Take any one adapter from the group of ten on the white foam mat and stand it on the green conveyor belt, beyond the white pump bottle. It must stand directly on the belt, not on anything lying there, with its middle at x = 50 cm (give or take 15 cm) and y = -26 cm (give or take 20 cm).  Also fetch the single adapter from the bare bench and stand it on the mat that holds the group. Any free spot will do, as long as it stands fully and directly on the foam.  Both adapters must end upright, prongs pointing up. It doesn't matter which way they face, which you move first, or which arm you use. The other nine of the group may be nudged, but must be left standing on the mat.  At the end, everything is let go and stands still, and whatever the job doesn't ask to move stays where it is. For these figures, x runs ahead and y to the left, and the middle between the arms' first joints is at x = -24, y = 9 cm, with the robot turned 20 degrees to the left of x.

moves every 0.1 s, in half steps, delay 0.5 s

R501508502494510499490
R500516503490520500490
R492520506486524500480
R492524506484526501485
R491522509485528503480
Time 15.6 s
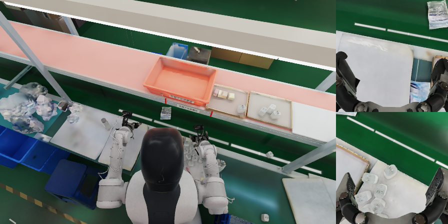C557 R549808401489559580599499515121e567799280 L427798427512558581599499486120e408791304

R491524509484530501488
R491522509483530504484
R489522508485528506489
R491522509485528506486
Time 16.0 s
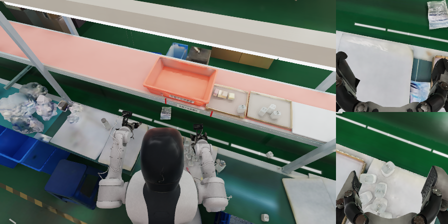C557 R550812401501566575600499499103e562800284 L427798427512558581599499486120e408791304

R491524509485528506491
R493524507485530506490e428490540
R493524507484530509494e386482536
R489526505484530511492
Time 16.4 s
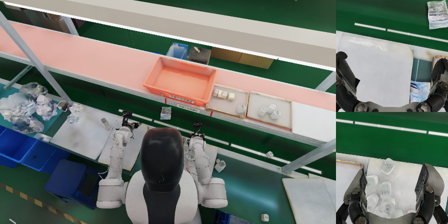C557 R550817403516574565597499477081e554800292 L427798427512558581599499486120e408791304

R489528505485530513495
R489524505486528512495
R493520505490524510500
R492516506492520510500
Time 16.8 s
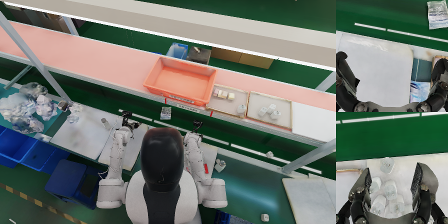C557 R550821404527581552590498456067e543799300 L427798427512558581599499486120e408791304

R495516503491518509500
R495514503491518509500
R495514503493518507500
R495512503495514506500
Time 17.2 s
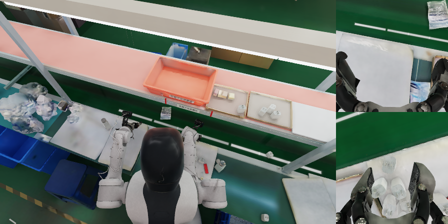C557 R549826405530588538579499439060e526793307 L427798427512558581599499486120e408791304

R496506501498506504500
hold
hold
hold
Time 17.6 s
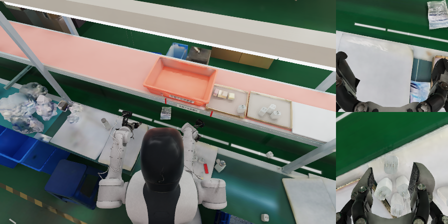C557 R549829406530591528570499428059e520789312 L427798427512558581599499486120e408791304

hold
R499518498496498505500
R499536498493496507500
R503546498492496506500
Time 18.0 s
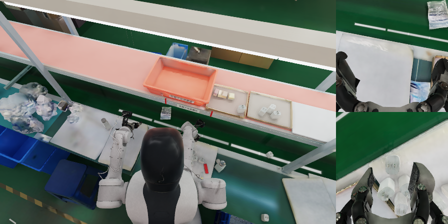C557 R548830406529592526567500426059e519787315 L427798427512558581599499486120e408791304

R504546499492498506500
R504542499495500506500
R504536499495500503500
R502528499
R501522502497500502500
R503512500498500501460e514506502
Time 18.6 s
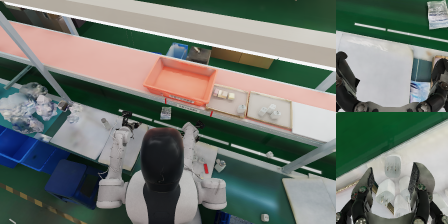C557 R547837406524594523568500427059e520788315 L427798427512558581599499486120e408791304

R506504501500500500460e512506499
R502502499500498500460
R502500499500500500468
R502500499500500500469
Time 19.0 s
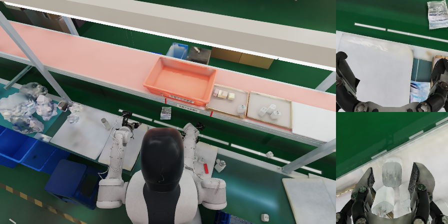C557 R547844406521596520568500427059e522788316 L427798427512558581599499486120e408791304

R502500499500500500469
R503476500505500494490
R504452502511500485490
R509438509518500480490
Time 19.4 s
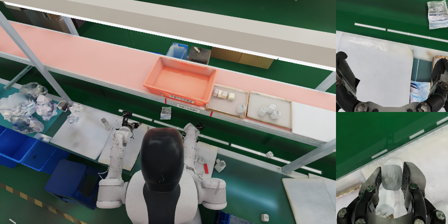C557 R548844406521596520568500427033e523789316 L427798427512558581599499486120e408791304

R515438511522498480490
R513464508515500487490
R501488502
hold
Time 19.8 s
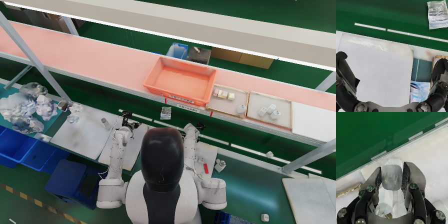C557 R549842406524595522568499427033e523789315 L427798427512558581599499486120e408791304

hold
hold
hold
hold
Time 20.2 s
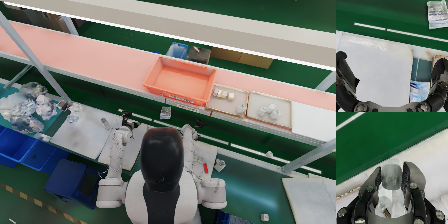C557 R551833407534588532568500427033e521790311 L427798427512558581599499486120e408791304

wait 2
R521502502500498500490
R544504504497494500490
R567504502499494498490
R573504503500494500490
R577506502500494500490e555516508
R577504502500496500490e555514508
R577502502499494498490
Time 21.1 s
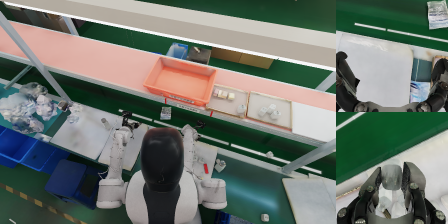C557 R553833408533589532569500428033e522790311 L427798427512558581599499486120e408791304

R576504503499494498490
R574506502500494500490
R574506502500494500490
R577504502499494498490
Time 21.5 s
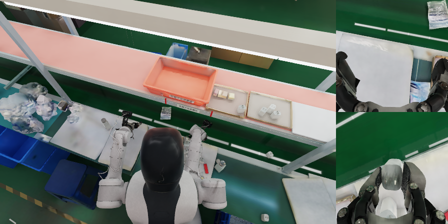C557 R566834408531589534573500432033e530793312 L427798427512558581599499486120e408791304

R577504502499494498490
R576504503500494500490e528492519
R574504502498494501490e528490522
R573502503498494501490
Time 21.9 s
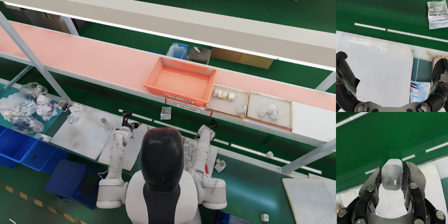C557 R580835409530589536577500436033e539794314 L427798427512558581599499486120e408791304

R576502503500492500490
R576502503500492500490
R574502502500494500490
R576504503500494500490
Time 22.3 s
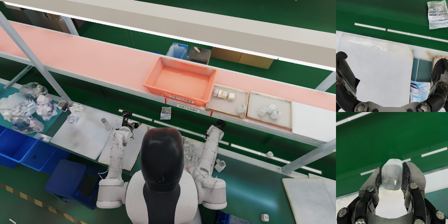C557 R594835410528589537580500440033e546794317 L427798427512558581599499486120e408791304

R574506502500492500490
R562524501
R550540502500496500490
R526550499
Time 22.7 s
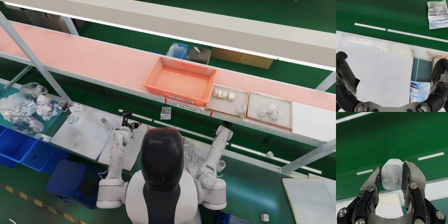C557 R608836411525589538584500445033e555792320 L427798427512558581599499486120e408791304

R514546495
R503536498
R502530496
R502516496500500500529
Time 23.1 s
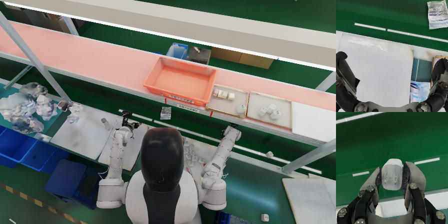C557 R621839412524588540586500449033e563789322 L427798427512558581599499486120e408791304

R502508496500500500529
R503502498500500500524
R502500499500500500507
hold
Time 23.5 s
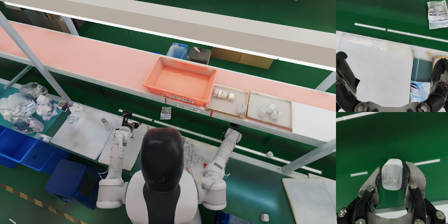C557 R623847412524588540587500450033e566789322 L427798427512558581599499486120e408791304

hold
hold
R502476499
R502452499
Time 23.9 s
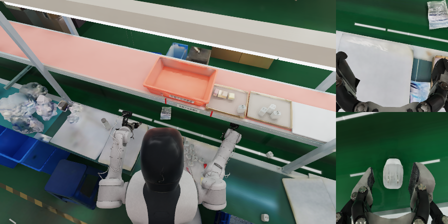C557 R623848412524588541587499450060e566789322 L427798427512558581599499486120e408791304

R502426503500500500510
R498414504498500501510
R500442507502500499506
R503476505
R500500500
hold
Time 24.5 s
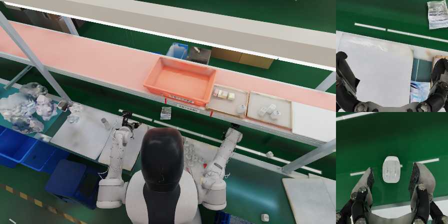C557 R624842411523589540587499450062e566789322 L427798427512558581599499486120e408791304

hold
R505500479
R510500459498498501500
R516502440
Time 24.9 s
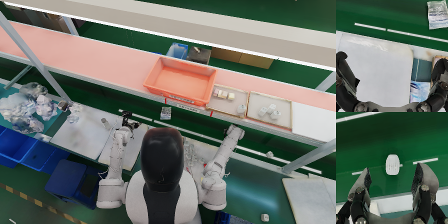C557 R624833411524589540587500450070e566788323 L427798427512558581599499486120e408791304

R519502433497498502500
R520502427
R521500429498498501500
R521500429498498501500
R521500429496498501500
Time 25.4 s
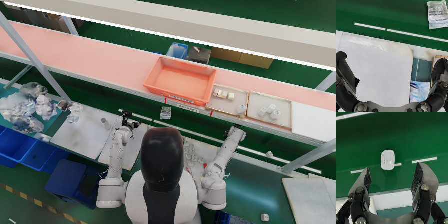C557 R625833406523589540587500451070e566790320 L427798427512558581599499486120e408791304

R521498429
R521498429498498501500
R520500427
R522500424496498498500
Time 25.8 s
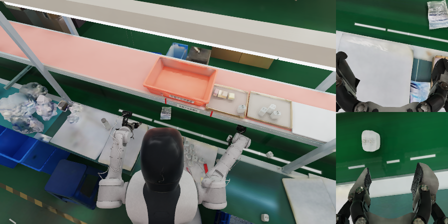C557 R628833392520590539588500453070e566794312 L427798427512558581599499486120e408791304

R521502422493498497500e560492397
R521502425494496499500e546488409
R521502425494496499500
R521500425
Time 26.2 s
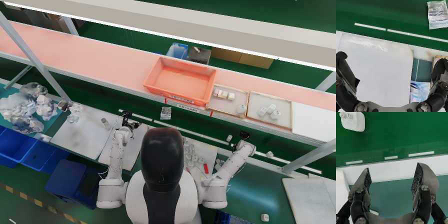C557 R632833379518590539589502454070e568796302 L427798427512558581599499486120e408791304

R517500427496498501500e522482426
R517500427e527476423
R521500425
R518500424496498501500
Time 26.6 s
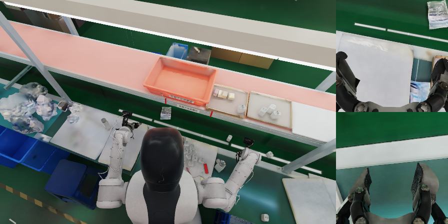C557 R635833365517591537590501456070e578795284 L427798427512558581599499486120e408791304

R515500426e514470432
R515500426496500501500e518462424
R517500423494498499500
R516500428
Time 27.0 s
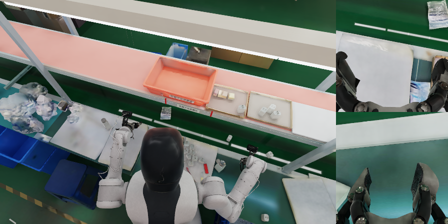C557 R638833351516592536591500458070e581792271 L427798427512558581599499486120e408791304

R516500428497500500500e503462437
R513500428496498501500e509450433
R516500421493498500500
R515500424
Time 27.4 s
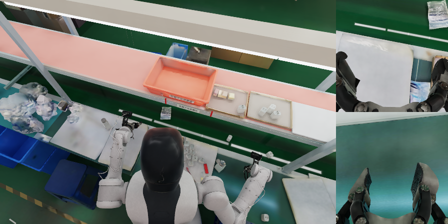C557 R641832337515593534591500459070e582787258 L427798427512558581599499486120e408791304

R512502426497500502500e497452446
R512504426e503442442
R514502419493498500505
R513502420496500501505
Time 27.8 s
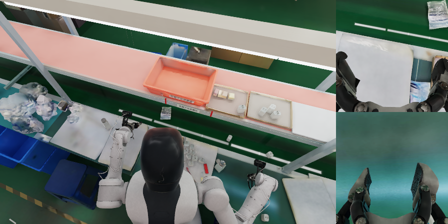C557 R644832323514593533592500461070e582780247 L427798427512558581599499486120e408791304

R512502423497500502500e493450459
R512502423e497442458
R512502419493500500500
R511502422
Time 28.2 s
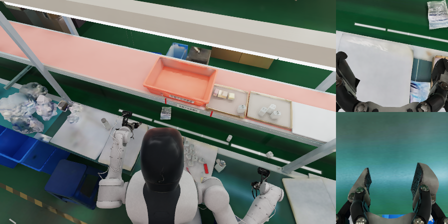C557 R646832309513594532593500462070e582772237 L427798427512558581599499486120e408791304

R511502424496500501500
R511502424e493458476
R508500431e497454475
R505502433495500503500
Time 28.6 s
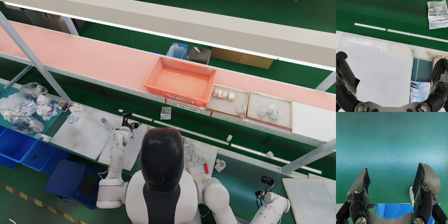C557 R648832295512595530593500464074e580764230 L427798427512558581599499486120e408791304

R505502448
R507500471
R503500476e503470491
R503500476e505464489
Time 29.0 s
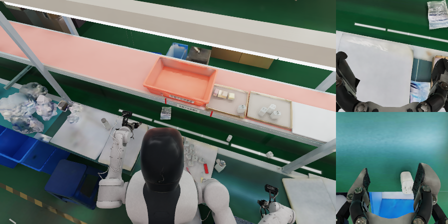C557 R650832281511595529594500465074e578758226 L427798427512558581599499486120e408791304

R501502470
R502502479
R502502482
R502502479
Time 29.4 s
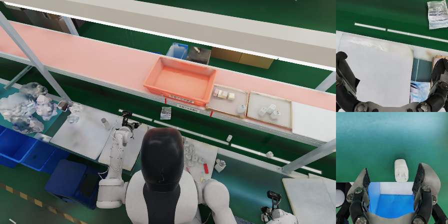C557 R651832273510595528594500465074e577754224 L427798427512558581599499486120e408791304

R502500482497500500500e502482496
R502500482e504478495
R501502487
R501502494
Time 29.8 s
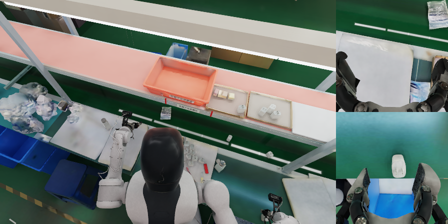C557 R651832269510596528594500465074e578749222 L427798427512558581599499486120e408791304

hold
hold
hold
R503518493500494500500
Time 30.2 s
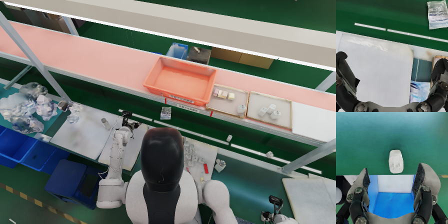C557 R652832266510596527594500465074e578747222 L427798427512558581599499486120e408791304

R506534488500486500500
R506546491501490502500
R505550497501494502500
R500546500e517502510
R500540503e517494507
R499530496
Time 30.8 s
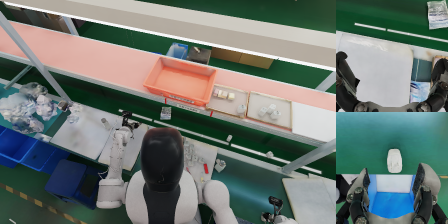C557 R652835265509596527595499469074e578748222 L427798427512558581599499486120e408791304

R499524496
R501512502502500499460
R501504502502500499460e504494499
R500500500500502500460e504492499
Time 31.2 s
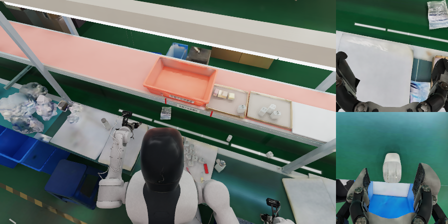C557 R653844264508596528596500473074e581751224 L427798427512558581599499486120e408791304

R500502497497502500460
R500502500499500498469
R500500500500500500469
R500500500500500500469
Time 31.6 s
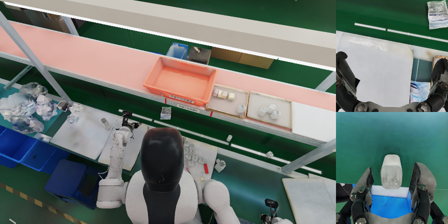C557 R653847264508596528596500473053e582751225 L427798427512558581599499486120e408791304

R500482500
R498464501
R493446507
R484438511
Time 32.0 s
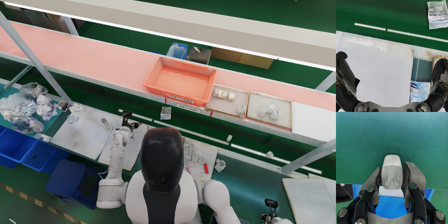C557 R653847264508596528596500473032e583750225 L427798427512558581599499486120e408791304

R489460508
R496484501
hold
hold
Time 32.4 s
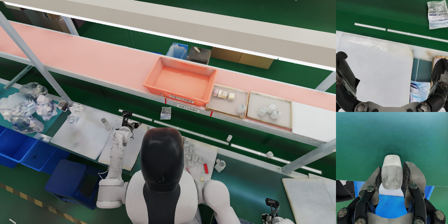C557 R652843264508596528596500473032e582748224 L427798427512558581599499486120e408791304

hold
hold
hold
hold
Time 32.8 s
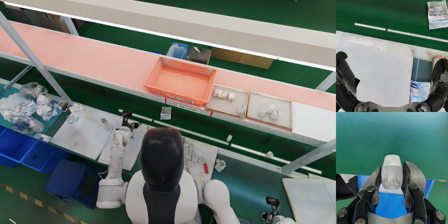C557 R650837266508596528596500473032e580744222 L427798427512558581599499486120e408791304

hold
R483500514500496500490
R465502530500490500490
R448502541501486502490
R442502543501484502490
R440502544502484499490e468520493
R440502544502484499490e468526493
R439502550503484500490
R439502550501484502490
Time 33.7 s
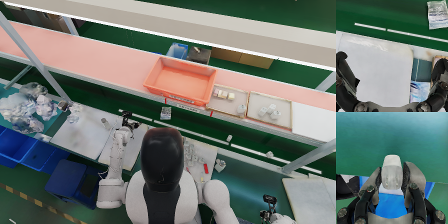C557 R646836269507596528597500477032e578744221 L427798427512558581599499486120e408791304

R440502547501484502490
R442500546503484500490e482518498
R442502546500484500490e480520499
R439502550501482502490
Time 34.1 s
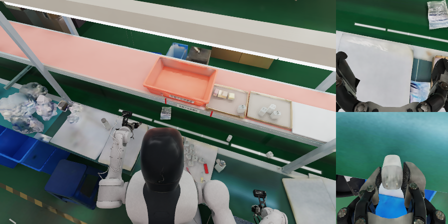C557 R635837278504596529599499488032e573746219 L427798427512558581599499486120e408791304

R439500550503482500490
R439500545502484499490
R437500546501484502490
R438500548501482502490
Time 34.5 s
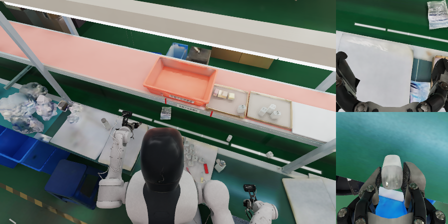C557 R623837286501596530600500499032e570748219 L427798427512558581599499486120e408791304

R441500548500482500490
R439500550500482500490e504524509
R439500550501482502490e505526511
R438500551503482500490
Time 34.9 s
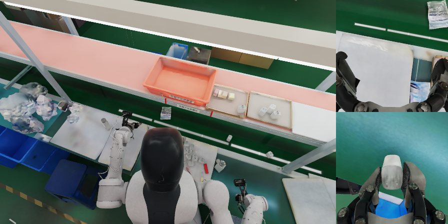C557 R611837295497595530599499510032e569750219 L427798427512558581599499486120e408791304

R439500550502480499490
R438498548501480502490
R438498548501482502490
R438498548500482500490
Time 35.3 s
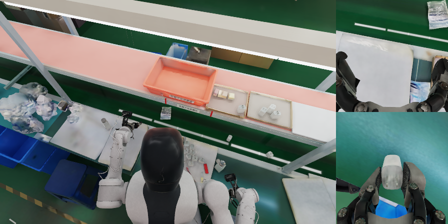C557 R600837304494596529598500522032e570753220 L427798427512558581599499486120e408791304

R437498549500480500490
R439498550503480500490
R438498548503480500490
R438498548500480500490
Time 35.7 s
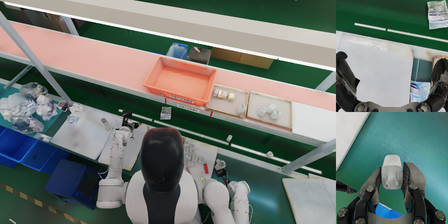C557 R588837312490595528594500533032e574757223 L427798427512558581599499486120e408791304

R438496548500480500490
R439496550502480499490e560520561
R438496548502480499490e565516569
R440498547500478500490
